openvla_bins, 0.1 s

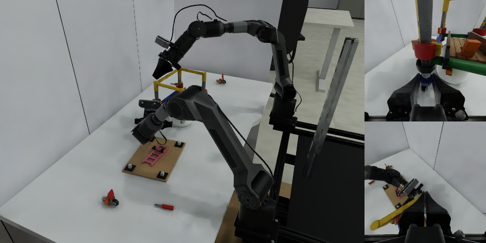R -95 -173 1027, -66 75 6, -47 -47 74, 0. L -98 -13 1116, 15 -23 96, 99 9 -13, 28. Camera 643, 0 -84 -55

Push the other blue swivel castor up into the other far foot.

128 130 130 128 128 128 0 128 128 128 128 128 128 43
